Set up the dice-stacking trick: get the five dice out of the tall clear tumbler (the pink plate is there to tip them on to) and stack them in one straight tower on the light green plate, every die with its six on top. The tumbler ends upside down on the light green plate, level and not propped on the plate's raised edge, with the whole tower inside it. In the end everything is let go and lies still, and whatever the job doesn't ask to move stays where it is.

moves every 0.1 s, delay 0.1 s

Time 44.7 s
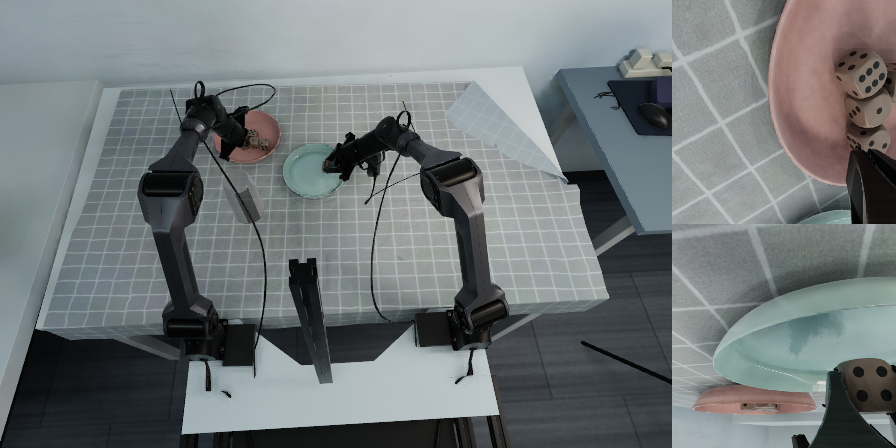C563 R489726407431571510487500401025 L434718422515594532535465587002

L497499505503500502500
L497499504
L498500502
hold
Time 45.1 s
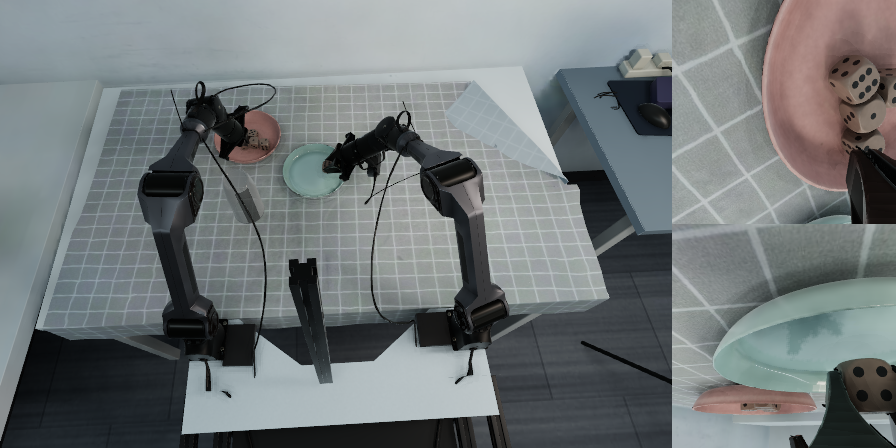C563 R489726407431571510487500401025 L433718423514593534535463586002

hold
hold
hold
R489503503 L502514504
R478506505501501501490 L503529508499499501500
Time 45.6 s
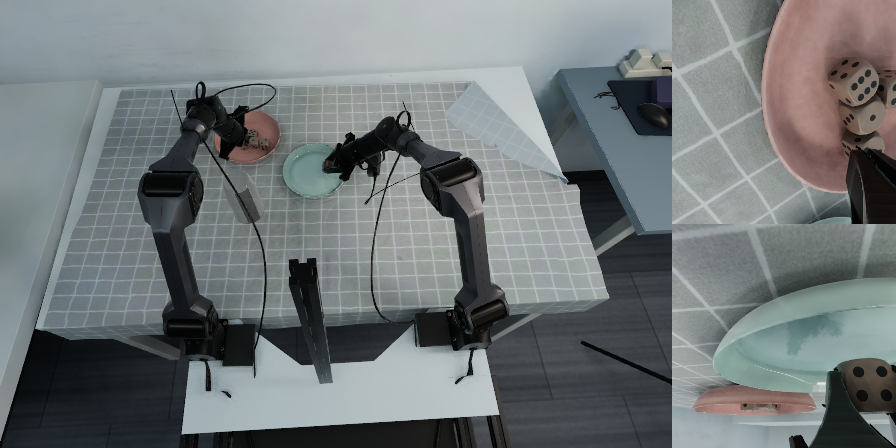C563 R489726408431571510487500401025 L433718423513593535536463586002

R478505505 L503529507
R480506506 L503531507
R483507508501502502490 L503528508
R489506509501503501490 L503524508
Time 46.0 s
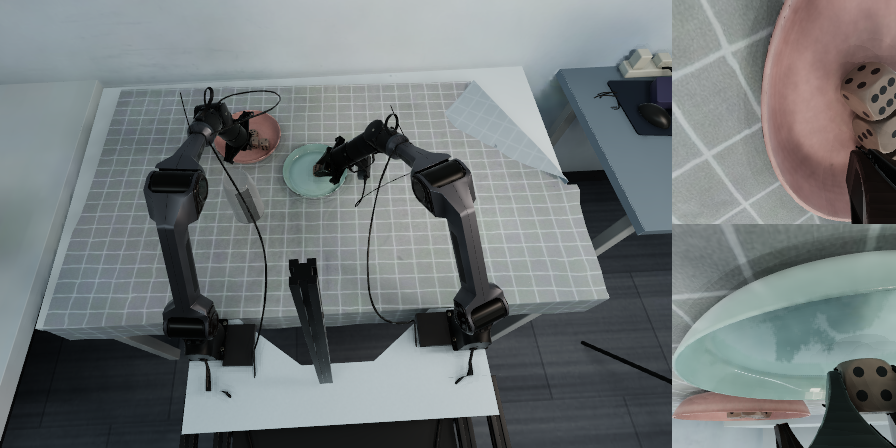C563 R482729407430571507489499401025 L434726425512593534536464586002

R494505507501503501490 L503520509
R497502506501502501490 L502510507
R498501506502502501490 L501504506
R498500506502502502490 L495501508
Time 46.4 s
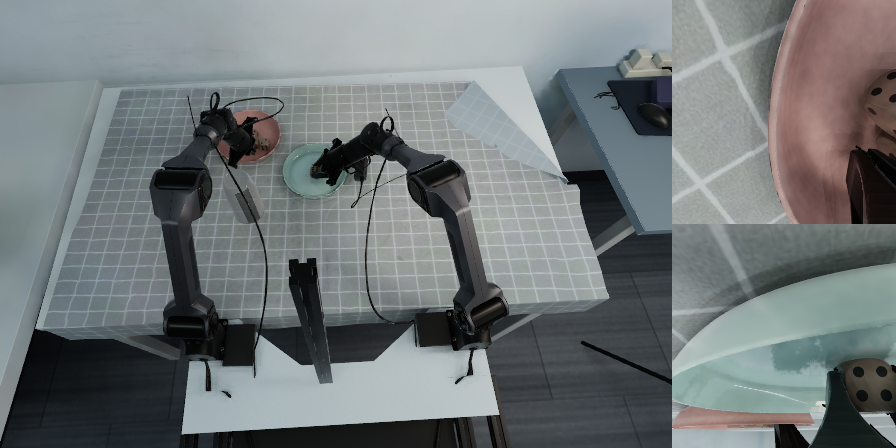C563 R481732407431572507488499401025 L435732426512594533536465586002

R499500506502502502490 L491501511
R499500505 L487501513
R499500504 L485502513
R500500504 L483503511
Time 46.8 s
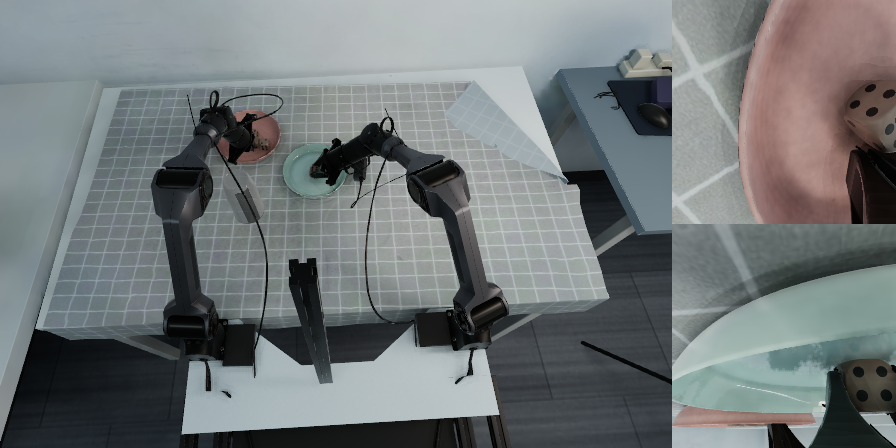C563 R480732408430571508488499401025 L433731430512593535536463586002

R500500503 L483503510
R500500503501501500508 L484503510
L485503510
R500500500500501500525 L489503506
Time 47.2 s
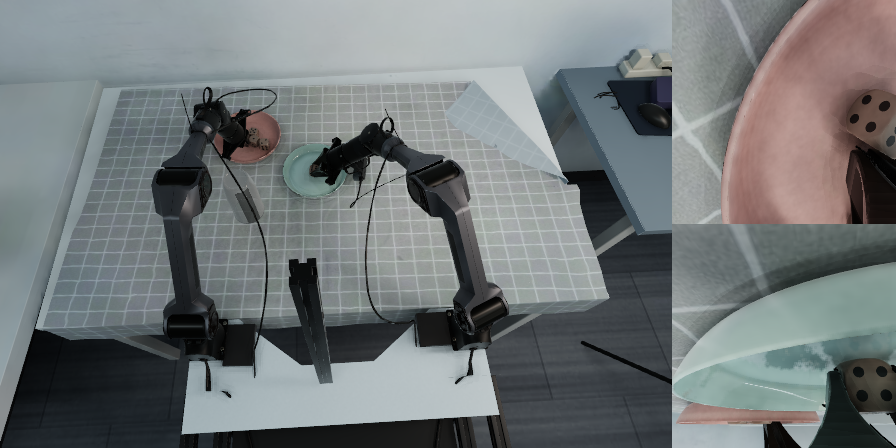C563 R480732409429570510487500401026 L429731434511593535537463586002

R500500500500500500524 L493503502
R500500500500500500514 L496503499498500498500
L498502499
L498502499
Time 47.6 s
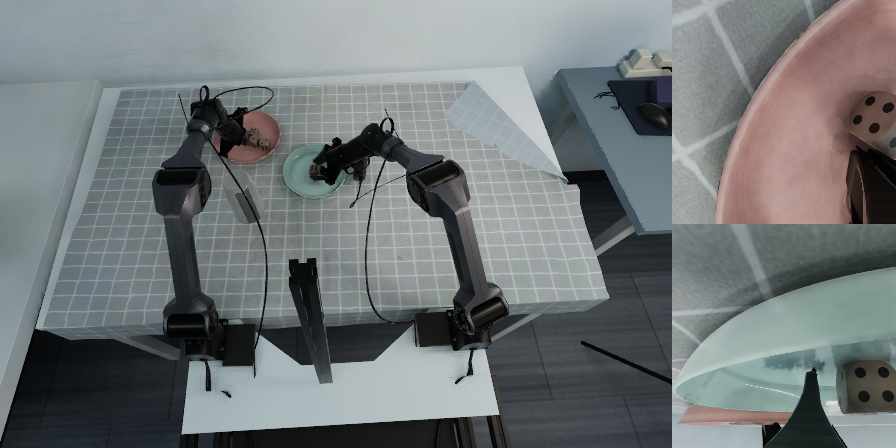C563 R480732409430570510486501401049 L427732435511593535537463586002

L497502499
R509491497 L497502499
R518481496 L498502499
R527466497499500500500 L500489493499501501500
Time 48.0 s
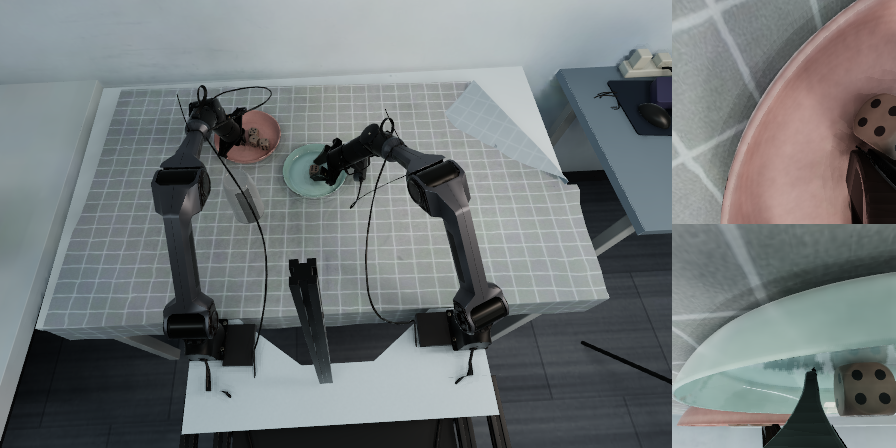C563 R481732408430571510486500401049 L426732435512593534536464586002

R531452498 L501477488500502502500
R530450498 L501476488501506506500
R527453496 L501481492503510510500
R521463496 L500490495503512511500
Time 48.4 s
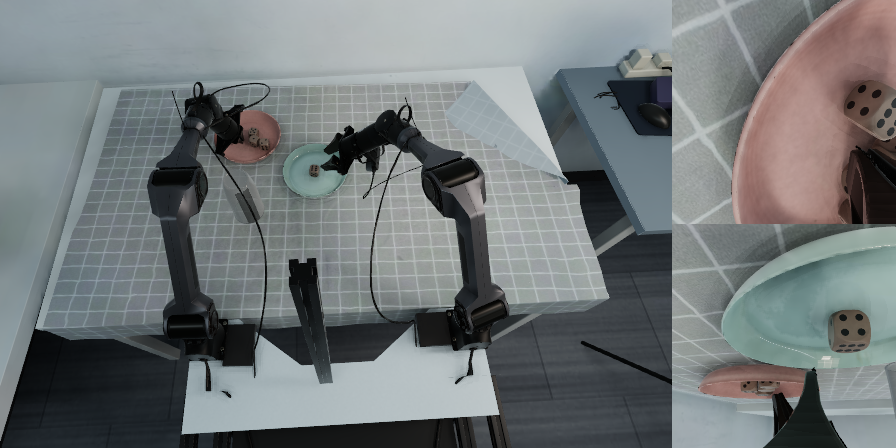C563 R489719409429570511486500401049 L426726433512593534538464585002

R519464497 L502496495502513512500
R517465498 L502496497502512511500
R517466499 L501494499503511510500
R515469500 L501493500503510509500
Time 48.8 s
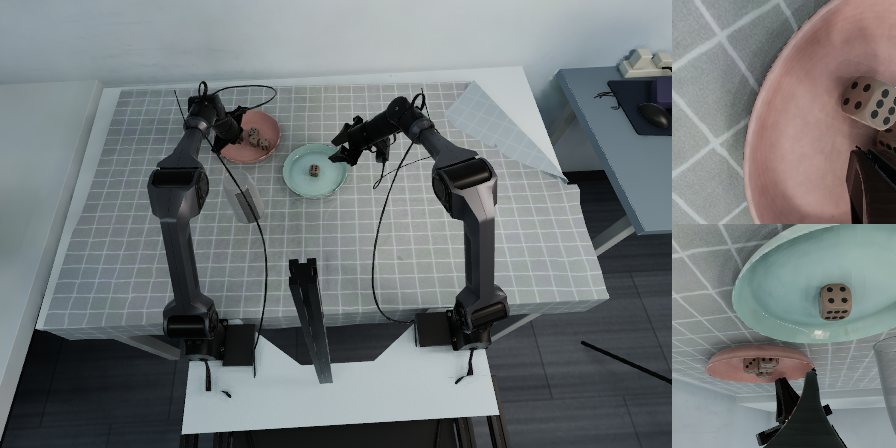C563 R494709408429570509486499401049 L426725431506594533552468579002

R511479500 L501495500503507506500
R507486500 L501494501504510509500
R504491500 L501492501505514513500
R503493500 L501490502506518516500
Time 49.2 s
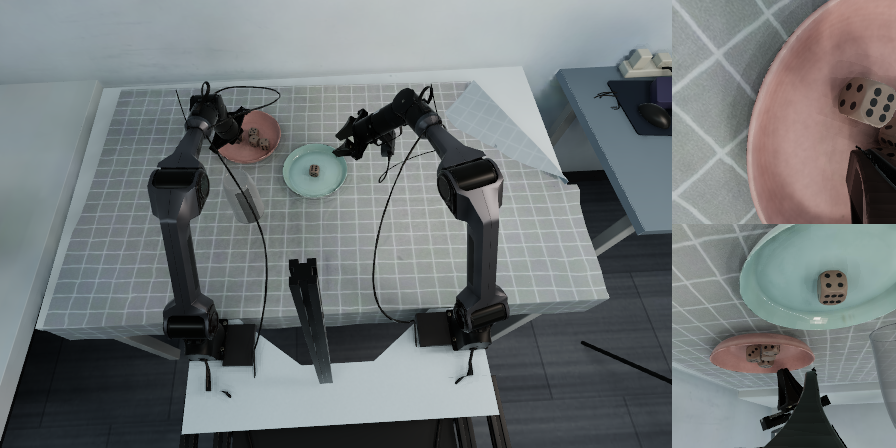C563 R497704408429570509486499401049 L425724431502594534561472574002

R503493500 L500488503506519518500
R504493500 L499488504506520518500
R503494500 L499489505506520518500
R502495501 L499490506506520517500
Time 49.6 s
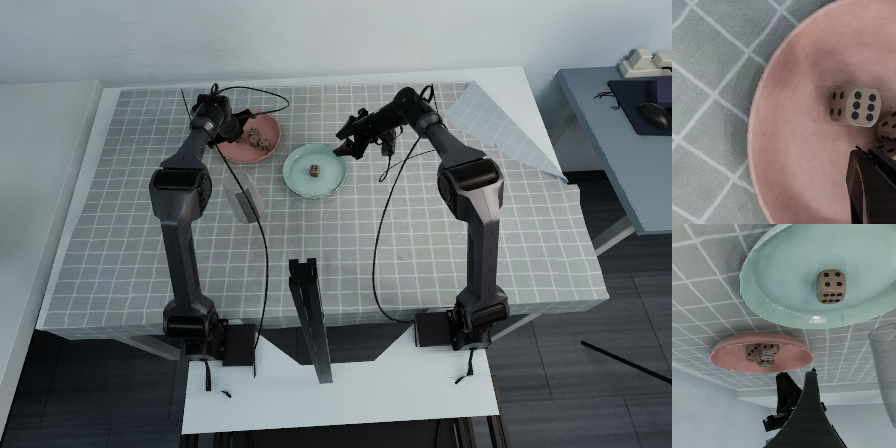C563 R497703408429570509486499401049 L425722431494592538579481559002

R501498500 L499490506506520517500
L499489506506520517536
L500489506507520518536
L501491505506514512523
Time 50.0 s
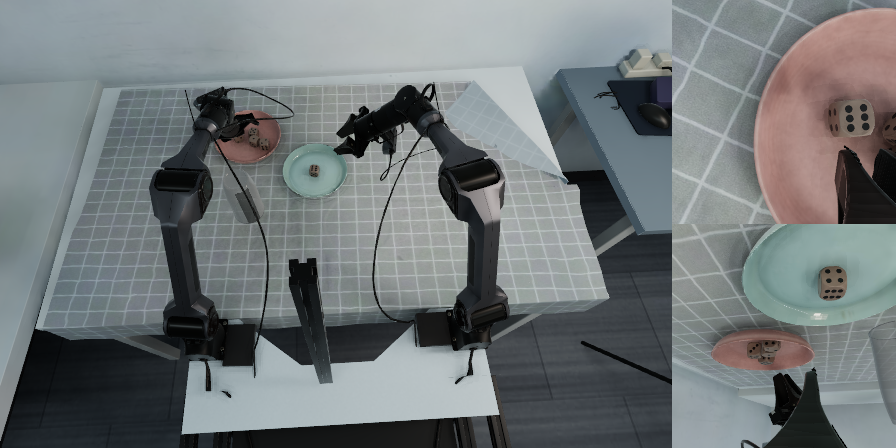C563 R497702408429570509486500401049 L423720432487589543591494540023

L503493504504509507505
L504494503503504503500
L504495502502503502500
L504495502502502501500
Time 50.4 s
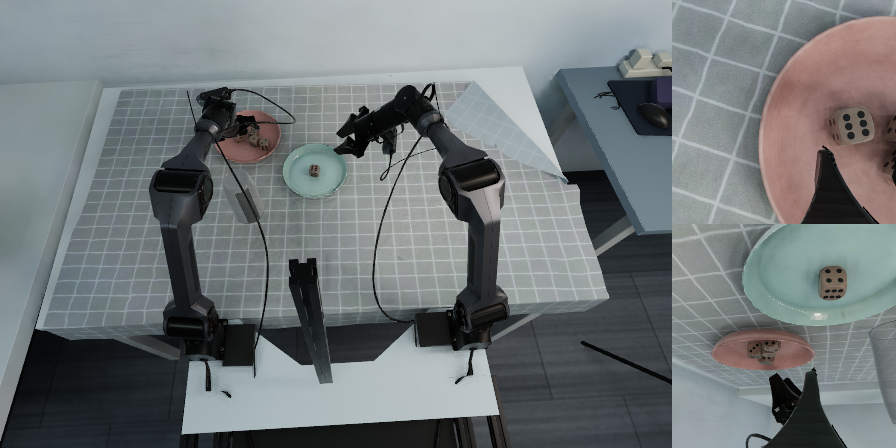C563 R497702408429570509486500401049 L422720433484587546595500532037

L504495502502502501500
L503495502502502501500
L502497501
L501499500
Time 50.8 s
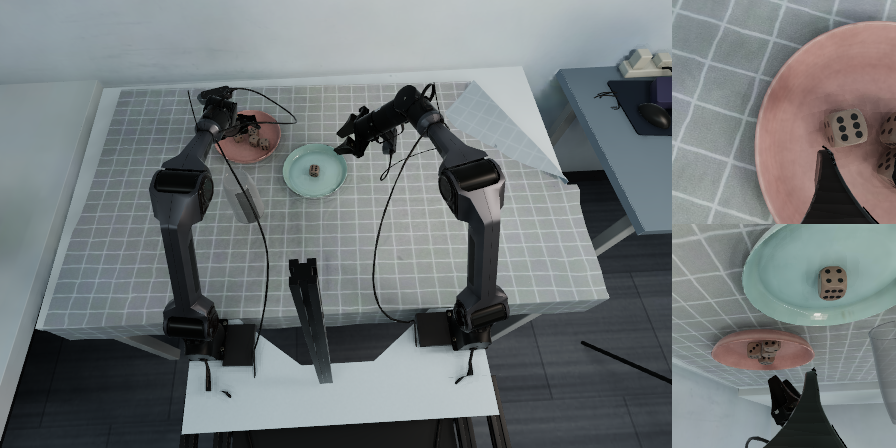C563 R497702408429570509486500401049 L423718433484586548595501531037

hold
hold
hold
L502501501500493500500
L505502502500486499500
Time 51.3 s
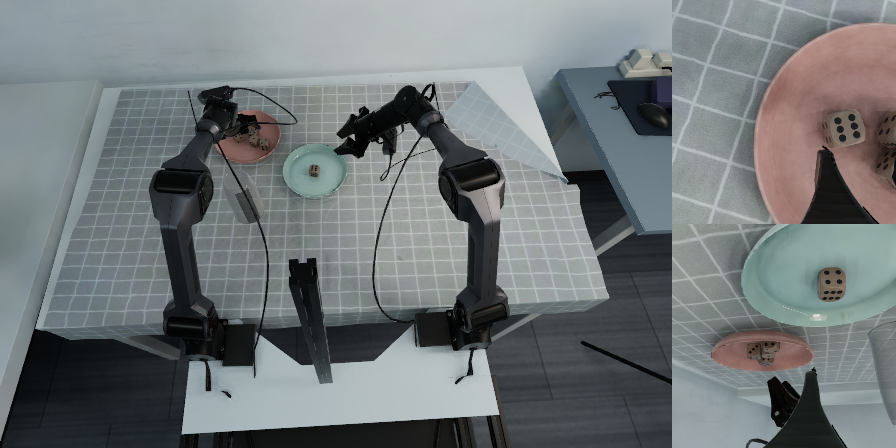C563 R497702408429570509486499401049 L423718433484586548595501530037

L506502502500481499500
L506503502500478499500
L502504500499484500500
L499503499499490500500
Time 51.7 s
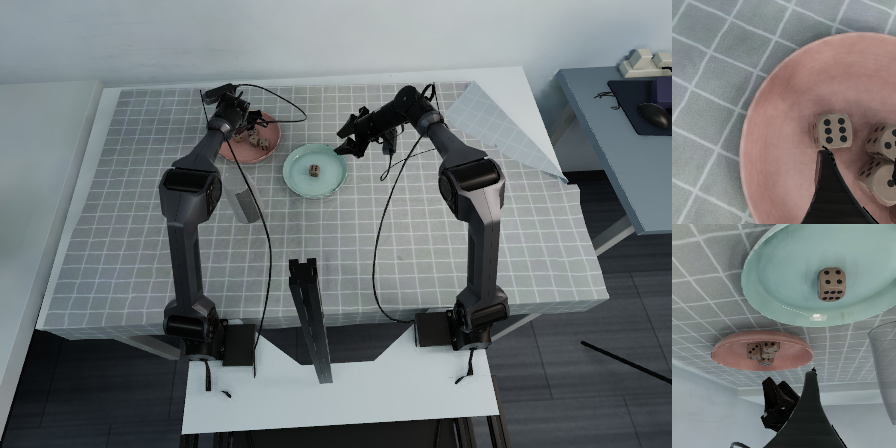C563 R497702408429570509486499401049 L426718435476585547589500546037

L497503498498495500500
L496503499498497500500
L497503499
L497503499
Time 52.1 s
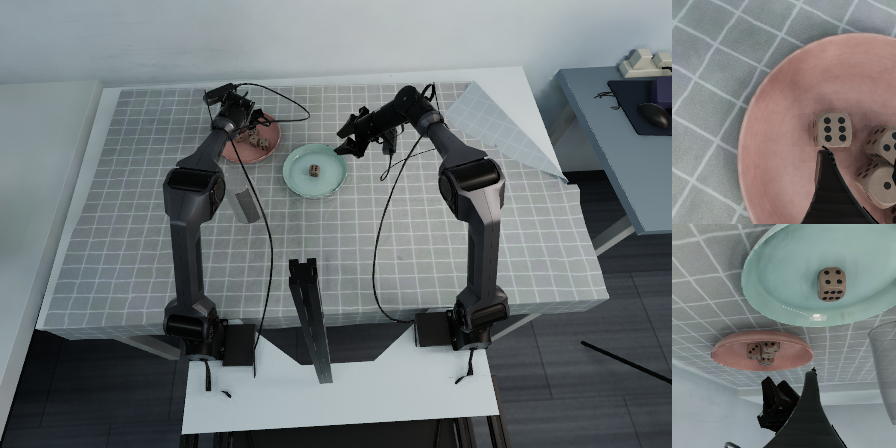C563 R497702408429570509486499401049 L426718435474585545587500549037

L497503499
L498502499
hold
hold
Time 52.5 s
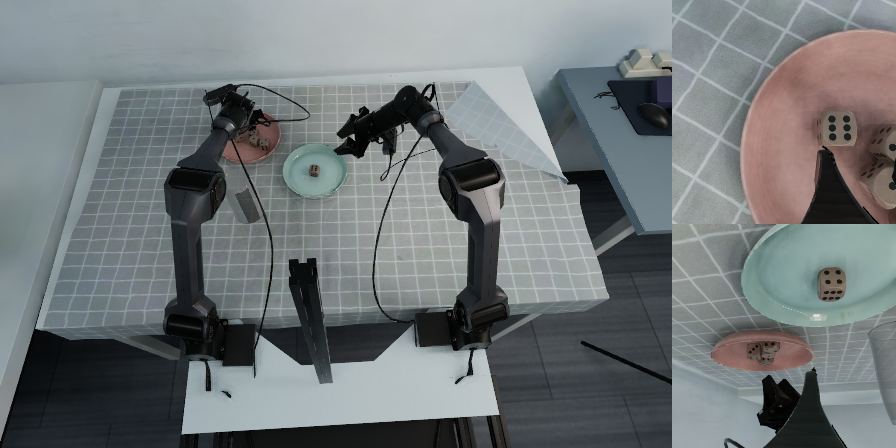C563 R497702408429570509486499401049 L426719435473586544586501551037

hold
L496513506
L492526511
L494525511
L493522512
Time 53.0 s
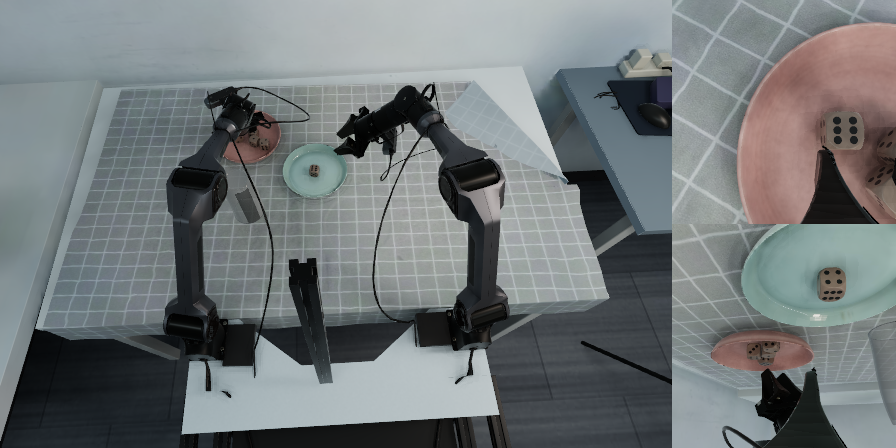C563 R497702408429570509486499401049 L425723435473587542586502551037

L493518514503500500500
L495513515504500500500
L495512514503501500500
L497506510
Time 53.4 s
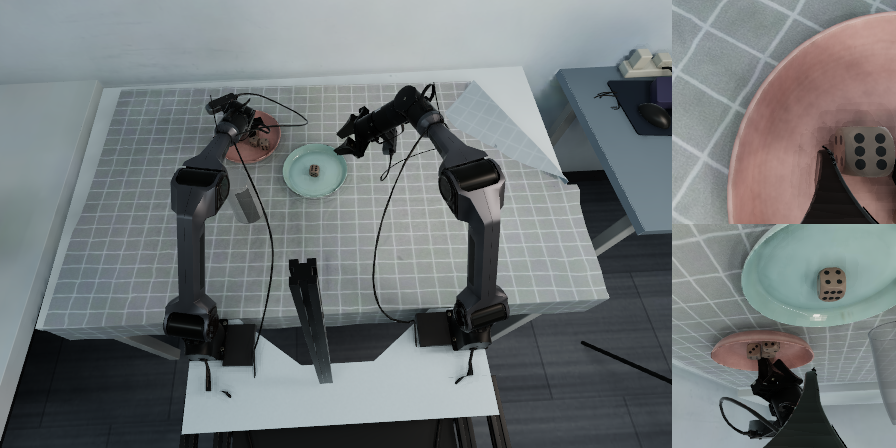C563 R497702408429570509486499401049 L423731438473587542585502552037

L498501507
L499498505
L500497505
L500497505
L500497504
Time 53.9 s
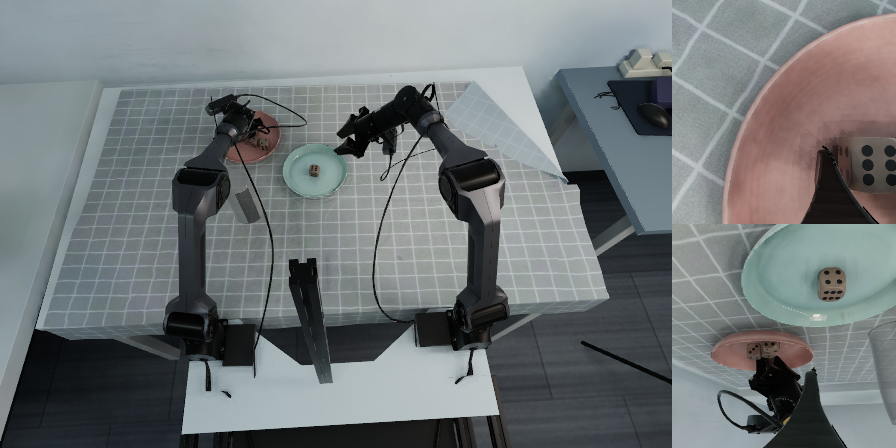C563 R497702408429570509486499401049 L423732439472586542585502552037

L500498503502501500462
L500499502501501500462
L499500500500501500474
L499500499500500500475
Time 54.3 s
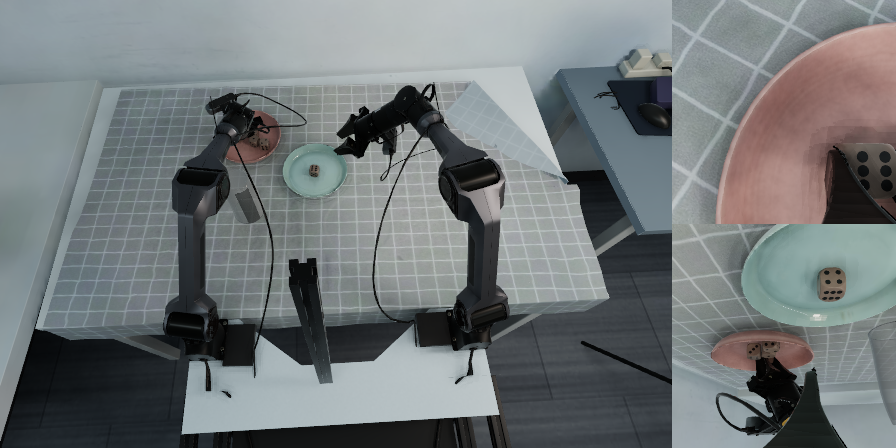C563 R497702408429570509486499401049 L423732440473586544586500551026

L499500499500500500475
L501484498
L501468496499501500490
L507450490499504500490
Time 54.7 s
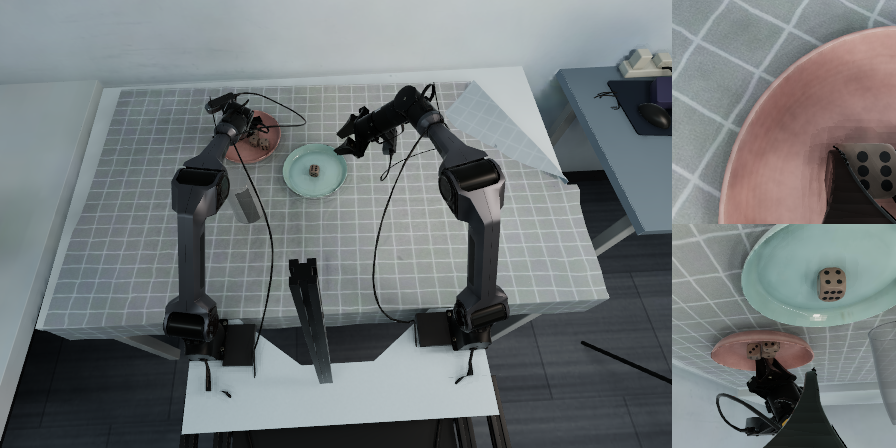C563 R497702408429570509486499401049 L422730440473586544586501551026

L513437484500506499490
L519434478500507499490
L521437473499507499490
L530450463497508499490
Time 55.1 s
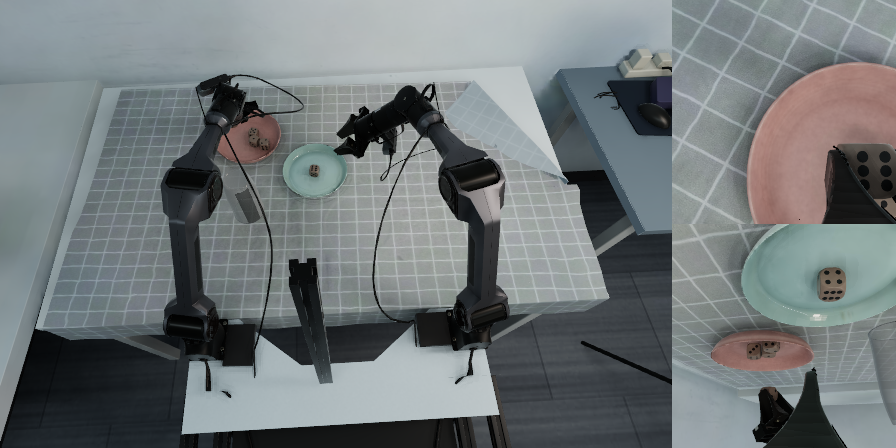C563 R497702408429570509486499401049 L424710437475584548589500546026

L536460455496508499490
L537475454496507499490
L535484457497506499490
L531491460497505499490
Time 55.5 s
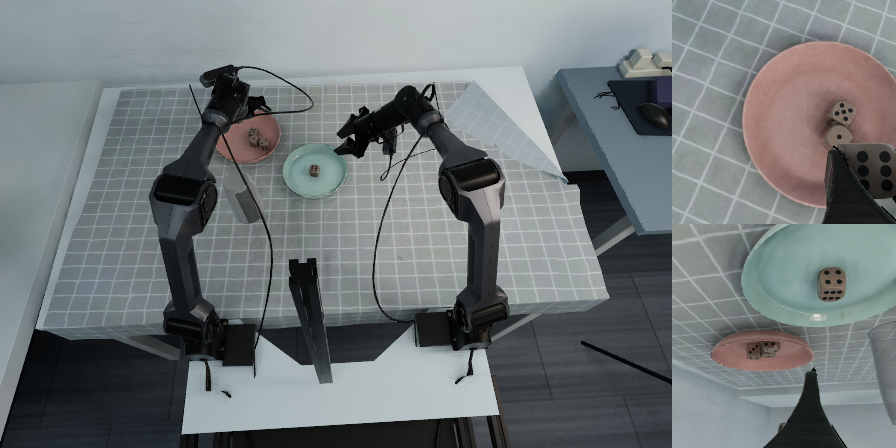C563 R497702408429570509486499401049 L434696426480585549593500538026

L530495461498504499490
L530496462499504500490
L531496463500504500490
L531497464501505499490
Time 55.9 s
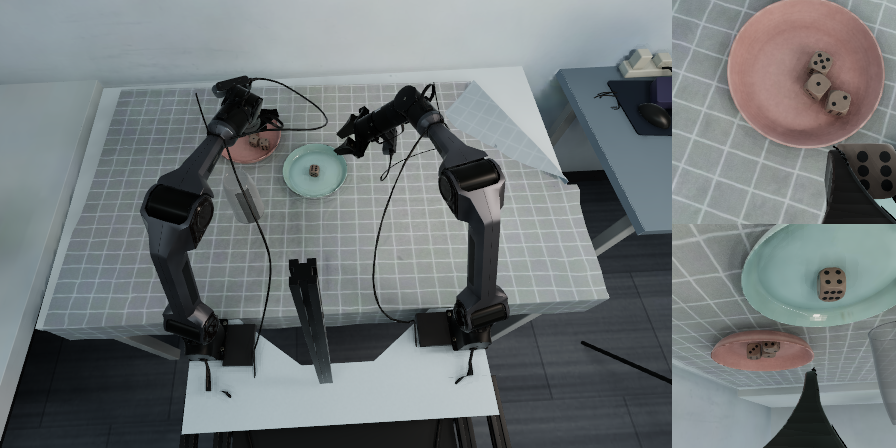C563 R497702408429570509486499401049 L444694413483586547595501532026

L531499465501505499490
L531501465500505499490
L531503465500505499490
L530506464500504499490
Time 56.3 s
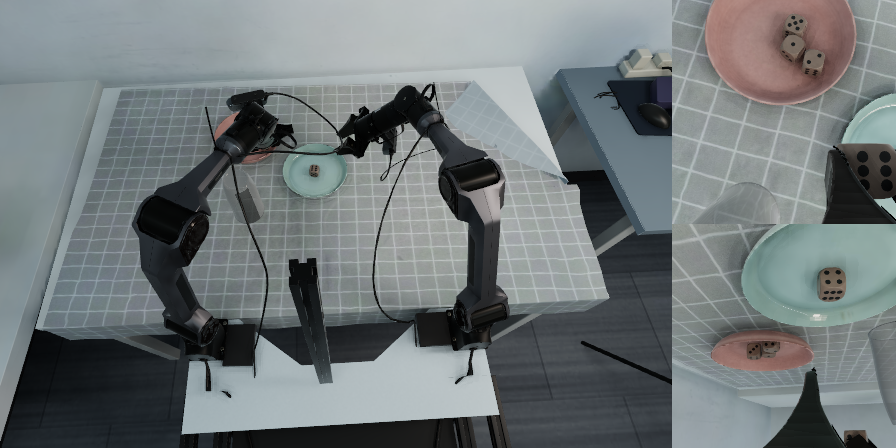C563 R497702408429570509486499401049 L454693402486586549596501526026

L530507464500504499490
L521505476
L520508476501503499490
L522512474501504499490
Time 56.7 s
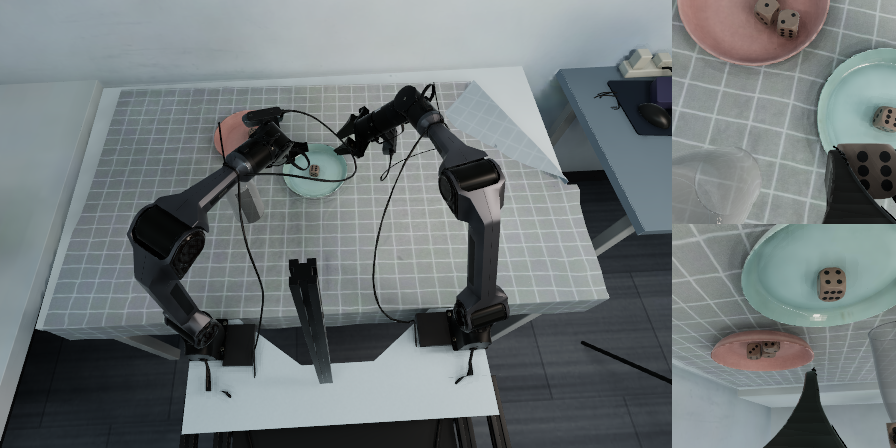C563 R497702408429570509486499401049 L462695392489586549598501522026

L526516468500505500490
L520511477500503500490
L518514478500503499490
L519518477501503499490
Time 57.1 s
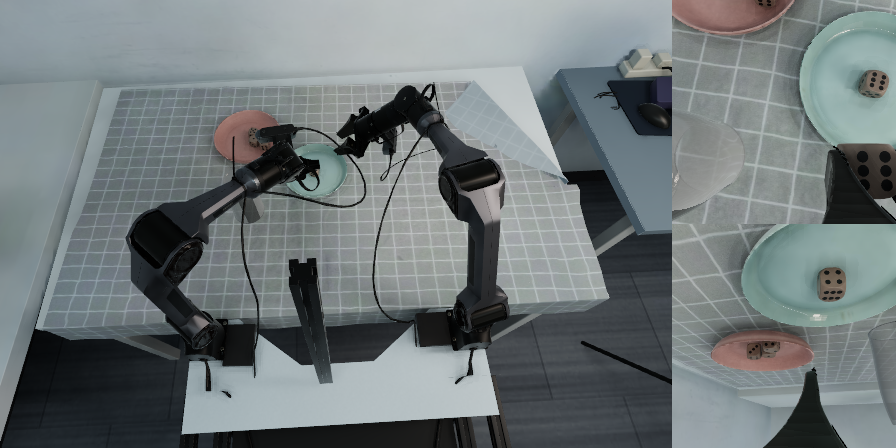C563 R497702408429570509486499401049 L469700384491586549598501517026

L523524472500504499490
L518518480500503499490
L516520482500503499490
L516526481500503500490
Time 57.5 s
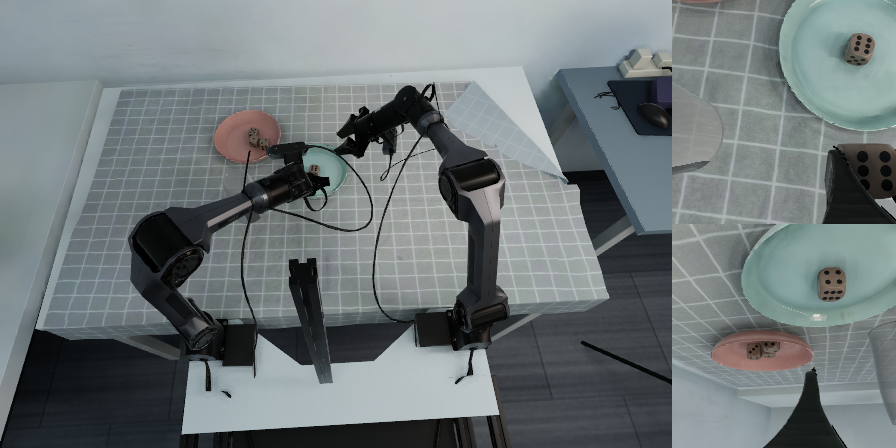C563 R497702408429570509486499401049 L475706377494586550599500513026

L517532478500504501490
L514527482499503501490
L511525486499503501490
L508523489
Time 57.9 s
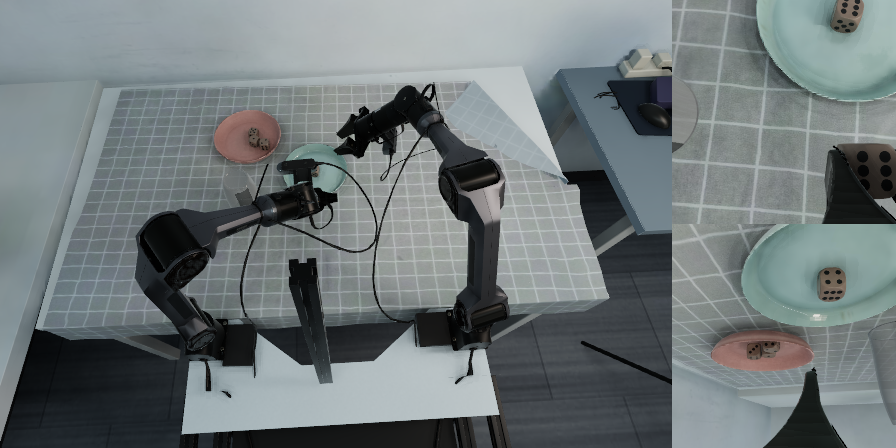C563 R497702408429570509486499401049 L479713372496586551600499509026

L507523489499502500490
L506520490499502500490
L505517491
L504515492
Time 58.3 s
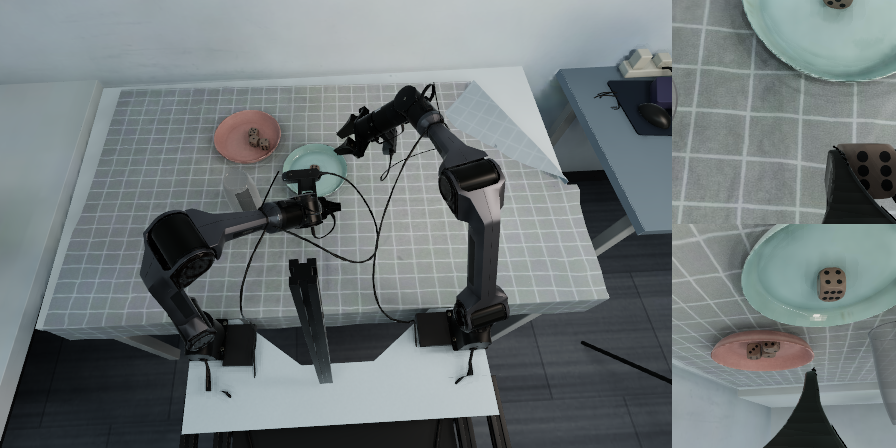C563 R497702408429570509486499401049 L481719370498586551600499507026

L504514493500501501490
L503513493
L503513493499501502490
L503512493
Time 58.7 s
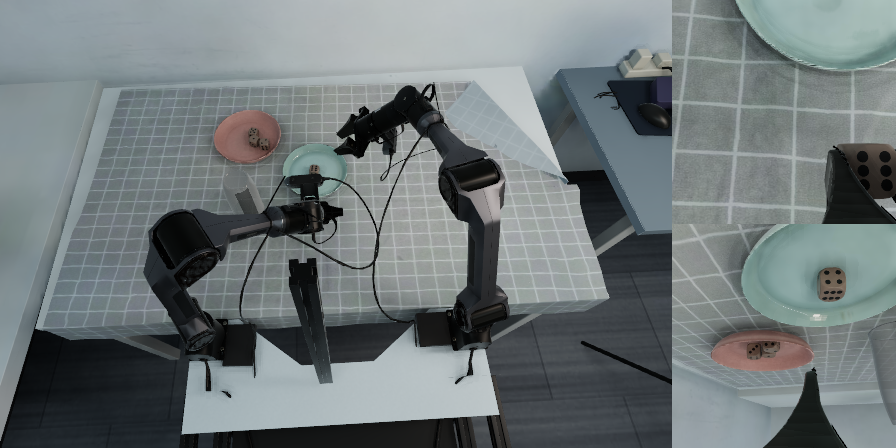C563 R497702408429570509486499401049 L483722368499586551600498506026

L502510494
L500507495
L499506496
L499505497
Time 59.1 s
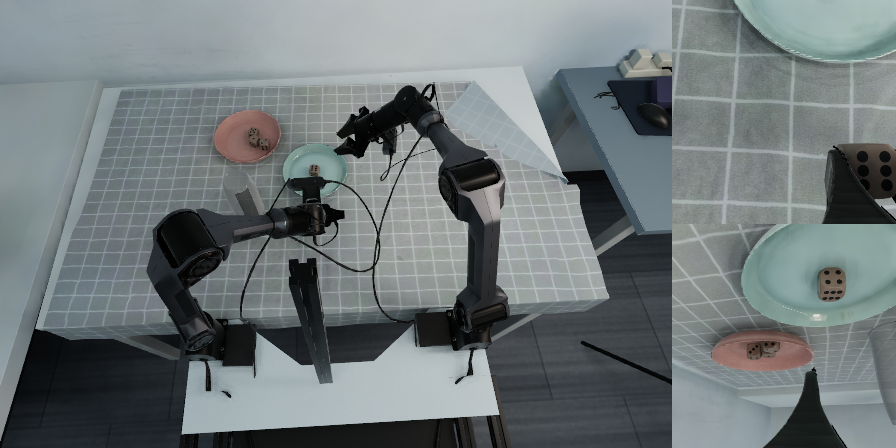C563 R497702408429570509486499401049 L483723368498586551600499505026

L499505497
L499505497
L499504497
L499503498
hold
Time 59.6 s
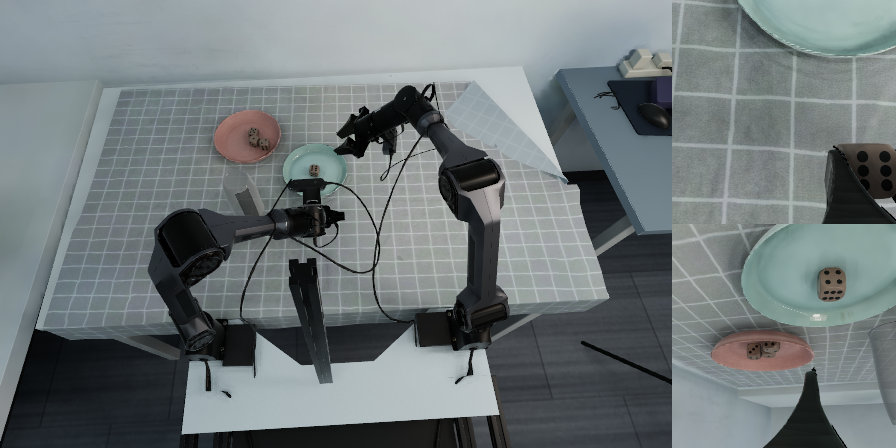C563 R497702408429570509486499401049 L483724367498587550600500505026

hold
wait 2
L500513500
L500525500
L500524500
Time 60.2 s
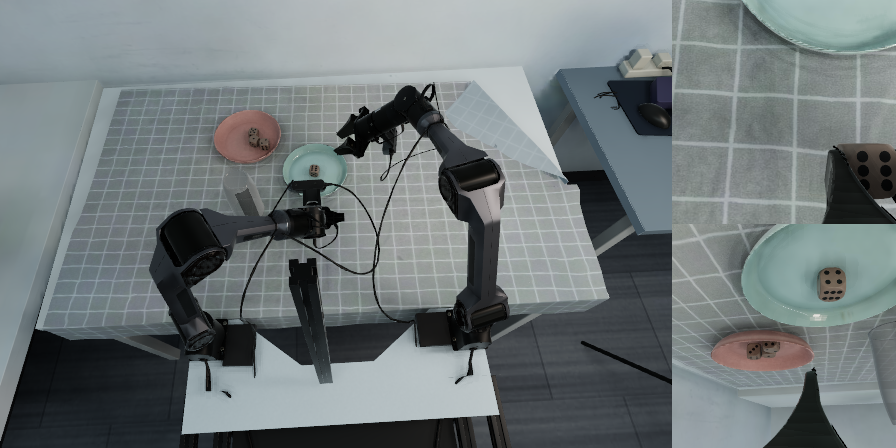C563 R497702408429570509486499401049 L483726367497587550600501505026

L501516500
L502507501
L502504501
L501503501
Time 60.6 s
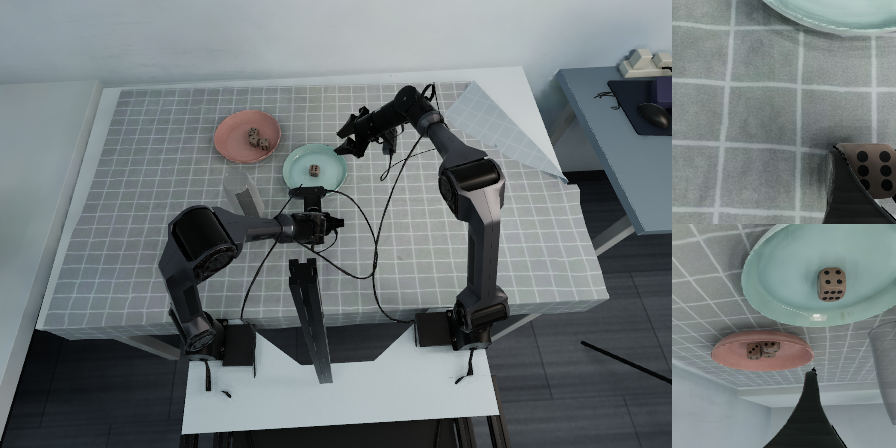C563 R497702408429570509486499401049 L483732367497587550600500505026

L501503500
L500502500
L500502500
hold
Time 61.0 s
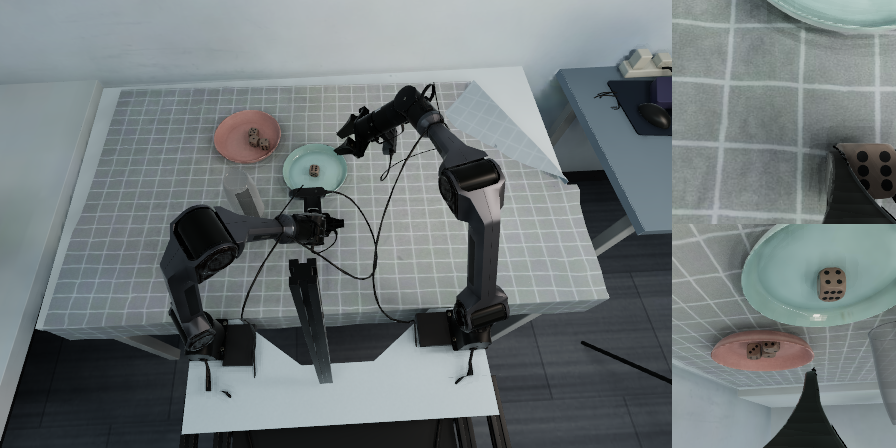C563 R497702408429570509486499401049 L483733367497586550600500505026

hold
L501501500500500500508
hold
hold
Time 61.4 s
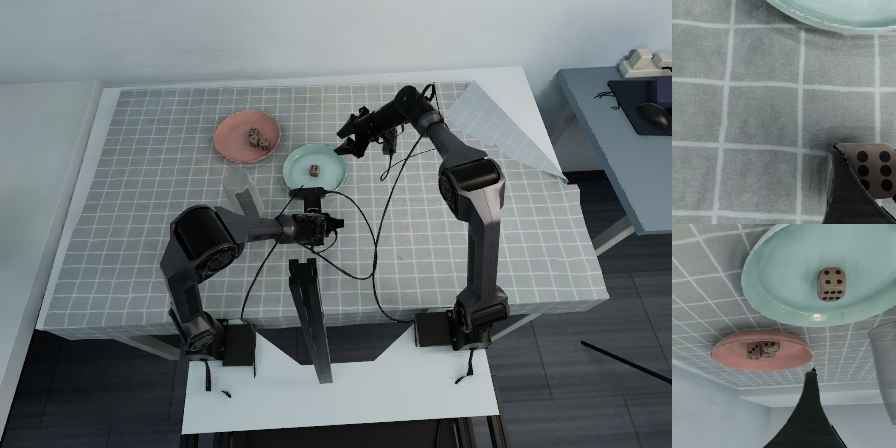C563 R497702408429570509486499401049 L483733367497586550600500505026

hold
hold
L500501500500500500524
L500501500500500500524
L500500500500500500514
